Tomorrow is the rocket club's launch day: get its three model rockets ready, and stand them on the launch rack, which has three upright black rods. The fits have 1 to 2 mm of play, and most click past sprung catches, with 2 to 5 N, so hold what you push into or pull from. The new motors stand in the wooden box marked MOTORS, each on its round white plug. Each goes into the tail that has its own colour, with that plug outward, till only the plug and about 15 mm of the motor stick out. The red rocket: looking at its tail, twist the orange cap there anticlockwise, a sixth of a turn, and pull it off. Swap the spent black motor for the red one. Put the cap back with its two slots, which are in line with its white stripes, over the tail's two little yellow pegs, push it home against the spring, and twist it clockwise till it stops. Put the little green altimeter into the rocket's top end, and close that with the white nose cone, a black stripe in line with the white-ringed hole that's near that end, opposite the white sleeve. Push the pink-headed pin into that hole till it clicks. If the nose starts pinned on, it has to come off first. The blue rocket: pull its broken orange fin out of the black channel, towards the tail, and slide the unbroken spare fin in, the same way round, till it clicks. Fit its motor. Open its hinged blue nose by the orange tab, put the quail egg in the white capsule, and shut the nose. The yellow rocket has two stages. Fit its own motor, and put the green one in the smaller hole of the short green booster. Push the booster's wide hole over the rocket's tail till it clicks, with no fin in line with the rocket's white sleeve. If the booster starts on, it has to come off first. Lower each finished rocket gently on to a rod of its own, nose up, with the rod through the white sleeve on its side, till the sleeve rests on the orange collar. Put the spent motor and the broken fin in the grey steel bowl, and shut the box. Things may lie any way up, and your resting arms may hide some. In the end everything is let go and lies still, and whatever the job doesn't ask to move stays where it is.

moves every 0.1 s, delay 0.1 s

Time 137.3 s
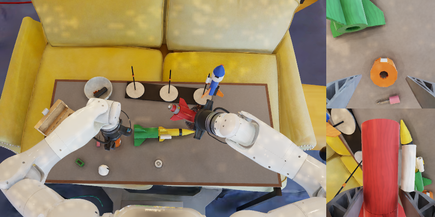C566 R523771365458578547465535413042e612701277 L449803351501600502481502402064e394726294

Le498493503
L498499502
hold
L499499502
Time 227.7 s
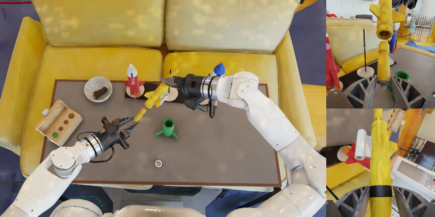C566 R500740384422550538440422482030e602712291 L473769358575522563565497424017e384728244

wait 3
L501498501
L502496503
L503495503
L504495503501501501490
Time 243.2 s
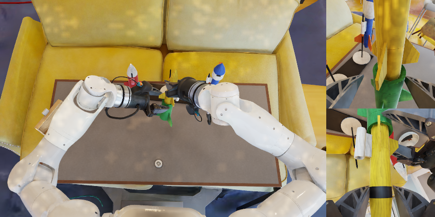C566 R505736382454566560412475460030e602705294 L499762374582554519532482407058e399734293

L464500495503489498500
L455505489504485498500
L448508484505482498500
L449512481504484500495
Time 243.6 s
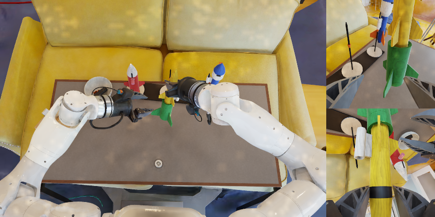C566 R505736382454566560412475460030e602705294 L482764372579550536548485414058e389731276

L454511481504486500495
L456511480504487500493
L456512479503487500495e487460459
L452513478502487501493e500481451
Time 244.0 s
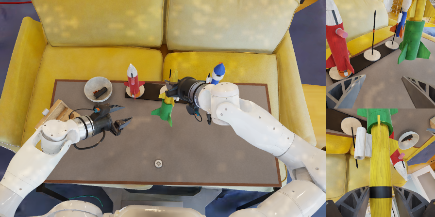C566 R505736382454566560412475460030e602705294 L464768366571547552564489424052e380720256

L448515476502486501495
L443515476503484501493
L443516475503484501495
L442518474502484502492
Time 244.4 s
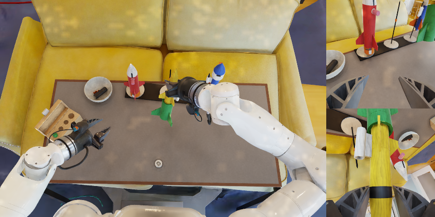C566 R505736382454566560412475460030e602705294 L440776356556546569580493440043e384718232

L441520475502485502494
L440521477501485502494
L438523479500485502500
L438523485500486502500e516509486
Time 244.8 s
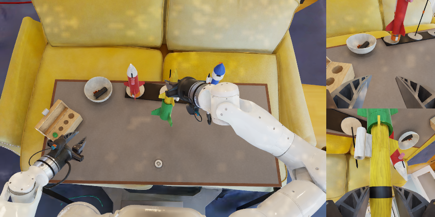C566 R505736383454566560412475460030e602705294 L416784347539545580591496458034e392719216

L438524490500486503500e512512494
L446518500501489502500
L456516506500492501500
L471510508500495501500
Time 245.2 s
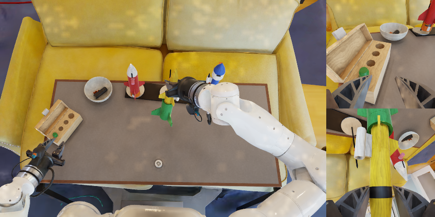C566 R505736383454566560412475460030e602705294 L393793345523546586597499474033e396722214

L482505507500497501500
L492501504
L497500502
hold
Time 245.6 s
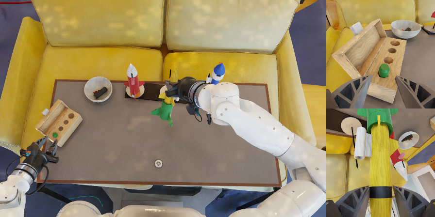C566 R505736383454566560412475460030e602705294 L387795347520547586597500477033e394724217

hold
L499499502
L499499502
hold
hold
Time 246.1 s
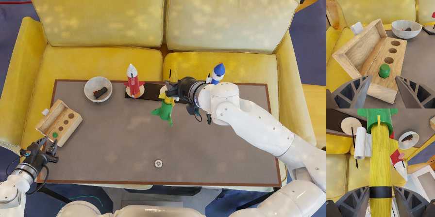C566 R505736383454566560412475460030e602705294 L386795347520547586597500478033e394724217

hold
L501501503
L502503506
L503504509
L503505508
L502505507
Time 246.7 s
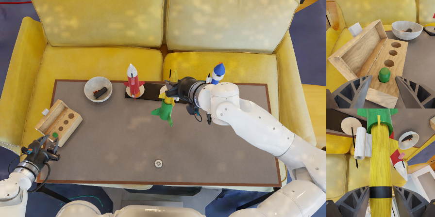C566 R505736383454566560412475460030e602705294 L387796350520546587598500478033e394725219

L502505506
L501504504
L501504504
L501504505
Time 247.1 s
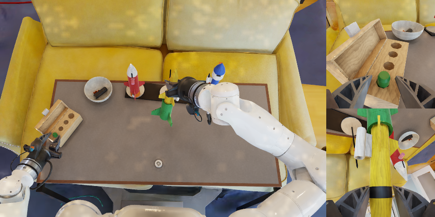C566 R505736383454566560412475460030e602705294 L388797353520546587598500478033e393727221

L501503504
L501503501500500501466
L500502500500500501466
L500501500500500500481
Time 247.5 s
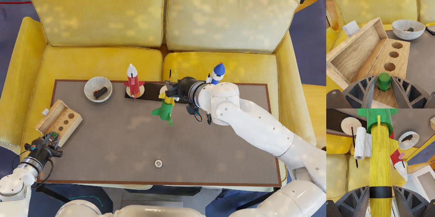C566 R505736383454566560412475460030e602705294 L388798354519546587598501478018e393727222

L500500500500500500483
L501500499500500500483
L501501499500500500483
L500501500
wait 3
L500496500
L500491500
L500485500
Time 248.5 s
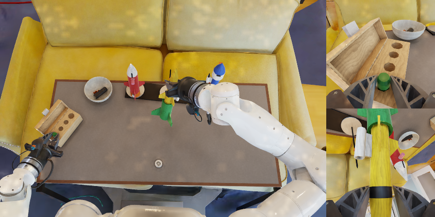C566 R505736383454566560412475460030e602705294 L388798354519546587598501478017e393727222

L500481500
L500478500
L501477500
L501477500
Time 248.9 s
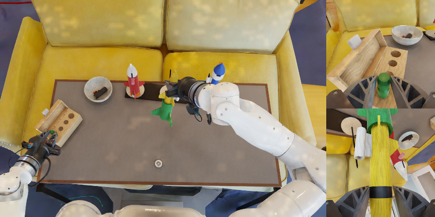C566 R505736383454566560412475460030e602705294 L388791354519546587598501478017e393724220

L501477500
L504477499498502500490
L508478499496503501490
L523489491492506502490
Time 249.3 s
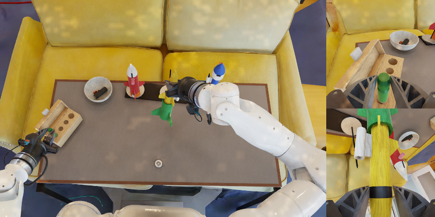C566 R505736383454566560412475460030e602705294 L389782353520549585597500477017e393721218

L536501483487509503490
L544513473484510504490
L546519469484511505490
L543527466484510506508e499494498
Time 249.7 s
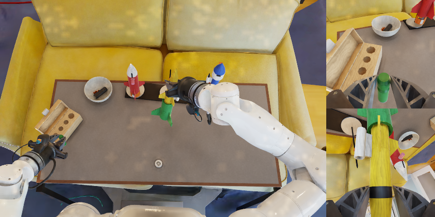C566 R505736383454566560412475460030e602705294 L403785344526565571594500466017e391715216

L539529468485510507500e499500501
L530527480488507505500
L521524493491506505500
L513519504495504503500
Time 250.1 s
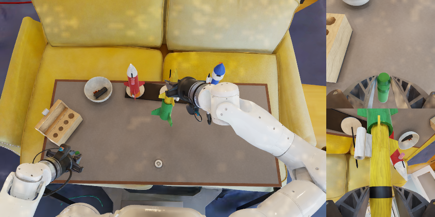C566 R505736383454566560412475460030e602705294 L415797333526580554589501455017e389713219

L510516510
L508513513
L509510515501500499500
L509510515502500499500
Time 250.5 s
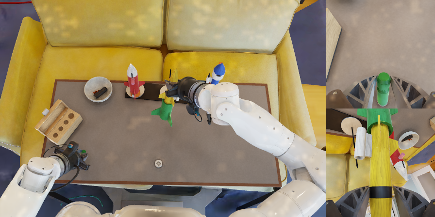C566 R505736383454566560412475460030e602705294 L419803337526582551588502453018e385716227

L508512515502500498500
L508514513502500498500
L506516511e501513510
L505515507501500499500
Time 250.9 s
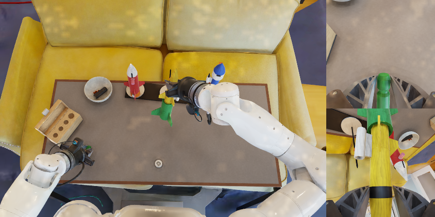C566 R505736383454566560412475460030e602705294 L423808343527580554588502453018e384719232

L503513504502500499500
L502508501
L501503499
hold
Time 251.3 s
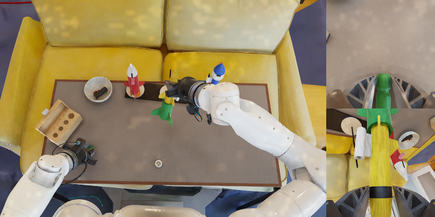C566 R505736383454566560412475460030e602705294 L424812344528579555588502453018e385722234

hold
hold
L500500500500500500518
L500500500500500500518
L500500500500500500511
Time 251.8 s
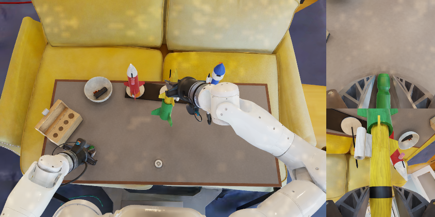C566 R505736383454566560412475460030e602705294 L424812344528579555588502453029e385722234

hold
hold
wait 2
L498497497
L496494494
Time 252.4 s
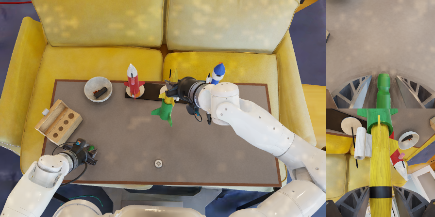C566 R505736383454566560412475460030e602705294 L424812344528579555588502453035e385722234

L494488488502500498500
L491483483505499497500
L488485477508499495500
L490488476510499494500
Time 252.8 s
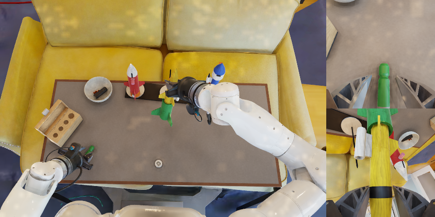C566 R505736383454566560412475460030e602705294 L421807338531575559588501453035e387718225

L489493477509499496500
L492495484506499497500
L493502488505499497500
L495506491506500498500e513509490
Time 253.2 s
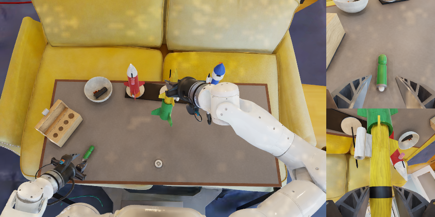C566 R505736383454566560412475460030e602705294 L418804331535565568589500454035e393715213

L496510490504500498500e513511491
L497506495504500498500
L497505496504501499500
L498504497
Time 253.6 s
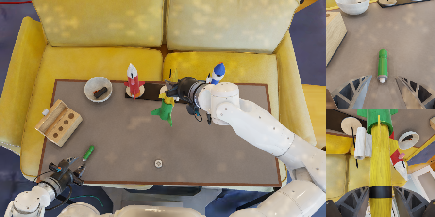C566 R505736383454566560412475460030e602705294 L416806328537559572589501453035e397718210

L499505500
L500505503501500499500
L500506503
L500504502
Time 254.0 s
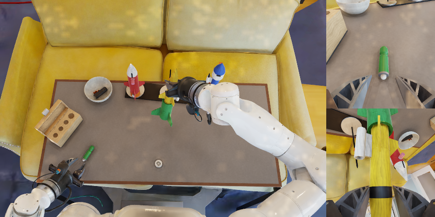C566 R505736383454566560412475460030e602705294 L415809328538558573589501454035e397719211

hold
hold
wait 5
L501503502
L502505504
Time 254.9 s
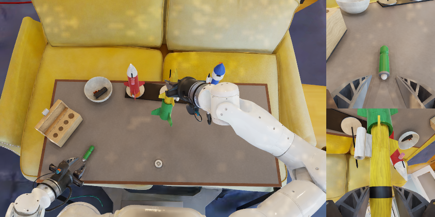C566 R505736383454566560412475460030e602705294 L415809328538557573588501453035e397720211

L503506506
L503506506
L503506506
L502506505
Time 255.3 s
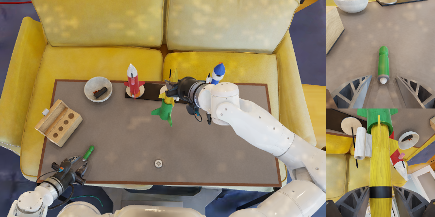C566 R505736383454566560412475460030e602705294 L417811331538557573588501453035e397723213

L501504503
L501504503
L501504505
L501504504
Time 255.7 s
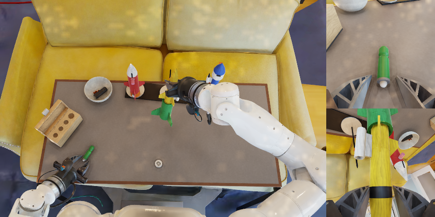C566 R505736383454566560412475460030e602705294 L418813332538557573588501453035e397724215

L500502501500499500465
L500501500500499500465
L500500500500500500479
L500500499500500500483
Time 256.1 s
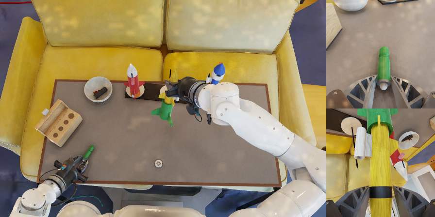C566 R505736383454566560412475460030e602705294 L418814333538557573588501453017e396725215

L500500499500500500483
L500500500500500500483
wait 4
R497499502499501501490 L500494500
R495498504497502503490 L500488500
R491497507493505506490 L504479503502502498490
R490496511490507507490 L508472505504504496490
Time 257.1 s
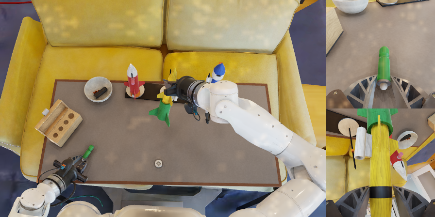C566 R504736383454567558412470464030e601705296 L418810333539557573588501453017e396724215

R486495513486509510490 L520467517509508490490
R486494515484511513490 L532465528513511485490
R486494515483512513490 L537464534516512484490
R487495515482512513490 L541463534518513484490
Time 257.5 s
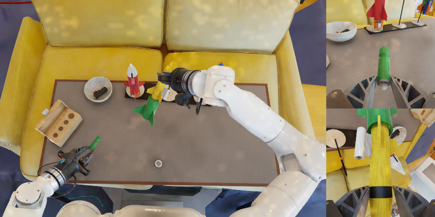C566 R498735388450570551415450484030e594705303 L429796341556538574581494442017e395727220

R487495513486510511490 L542461534519512484490
R489495513489508509490 L540461533519512484490
R491496509492505506490 L533465527516509488490
R494496508495504504490 L526470523512506492490
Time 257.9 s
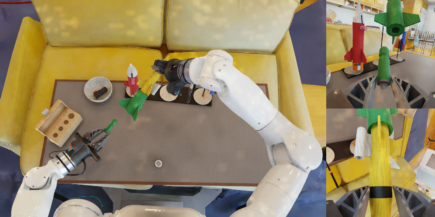C566 R493733393445571544423437506030e588705308 L446780353574504567568494426017e396739233

R497497504498502502490 L518479516506503495490
R499498501 L511487511
L505494505
L503496502
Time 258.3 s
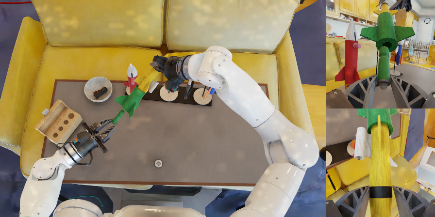C566 R492733394444571543425435510030e586705310 L453773358576494565564495424017e399744239

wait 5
L501500501
L503501501501499499490
L505502501501498497490
L507503501501498496490
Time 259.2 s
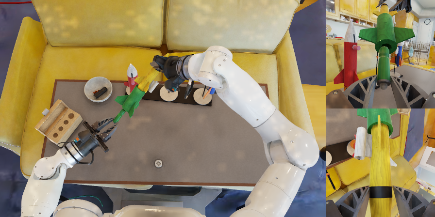C566 R492733394444571543425435510030e586705310 L454772359576494565565496424017e399745239

L506502501501498497490
L505502501501498497490
L504499502
L504498503
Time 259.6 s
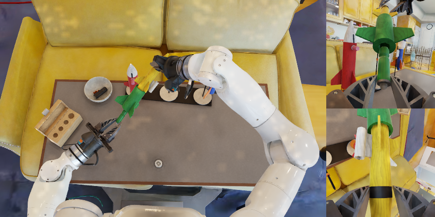C566 R492733394444571543425435510030e586705310 L456773359574489567566493426017e402747238

L503496504
L504495503
L504495504
L504495504
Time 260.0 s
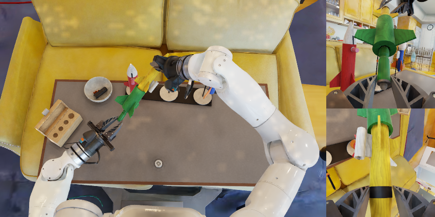C566 R492733394444571543425435510030e586705310 L458772361573489567567493426017e403748239

L504494504
L505494504
L505493505
L505493506
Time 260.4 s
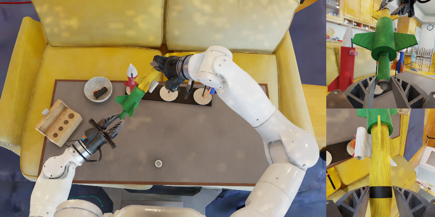C566 R492733394444571543425435510030e586705310 L460769362573489567567493426017e403748239

L505493506
L506493505
L506493505
L506492505
